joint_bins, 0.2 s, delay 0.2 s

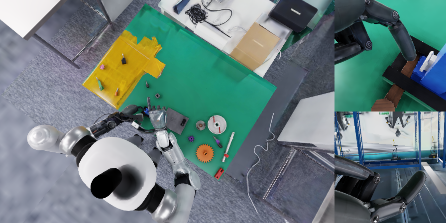R joints -35 -8 67 -89 79 -19 20, 360 81 300, 71 59 -39, 28 27 92, 98, tips 104 105 75, 61 168 147, 33 96 74, 11 104 76, -12 113 68. L joints 14 5 -19 -96 -38 -4 17, 280 140 46, 15 -64 -76, -99 -16 -6, 70, tips 58 -114 108, 0 -157 154, -10 -96 73, -31 -98 75, -50 -97 68. Camera 291 -68 1117, 11 7 -99, 59 -80 1

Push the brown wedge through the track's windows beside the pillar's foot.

128 128 128 128 128 128 128 237 128 128 128 128 128 128 128 128 128 128 128 128 128 128 128 123 131 131 132 137 122 121 249 129 131 130 127 124 128 128 128 128 128 128 128 128 128 128
